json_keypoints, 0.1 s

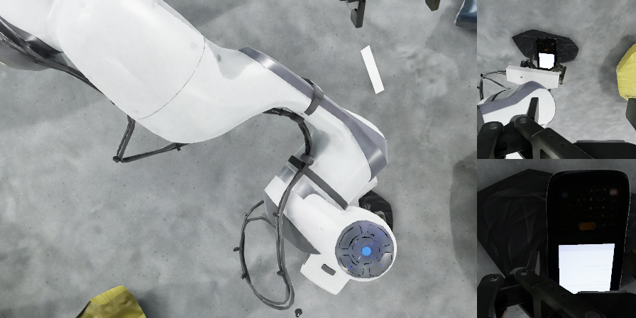R 584 211 43, -8 13 -99, 4 99 13, 88. L 351 266 400, 48 -1 -88, 0 100 0, 88. Camera 561 26 924, -16 4 -99, 23 97 0
{"right": {"points": [594.0, 194.9, 161.1, 581.8, 157.0, 35.6, 586.5, 264.2, 49.4]}, "left": {"points": [293.9, 266.6, 505.3, 351.2, 320.2, 399.5, 350.7, 211.8, 400.0]}}

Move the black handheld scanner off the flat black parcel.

{"right": {"points": [591.4, 194.5, 153.7, 580.6, 159.6, 27.2, 583.4, 266.5, 43.8]}}
